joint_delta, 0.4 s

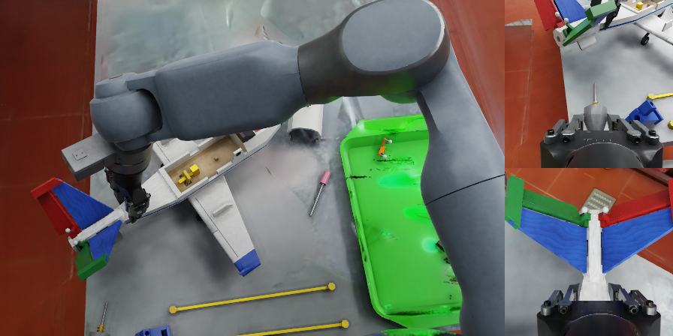R joints -142 -85 97 75 55 -38 -46, 460 149 75, -7 26 -96, 97 24 0, 40. L joints -57 59 114 -137 -27 34 31, 264 268 48, 60 -36 -71, -47 -88 5, 34. Camera 113 41 900, 38 -16 -91, -38 -92 0

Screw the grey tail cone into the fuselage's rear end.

R500500500500500500500487 L367048530843302384761466
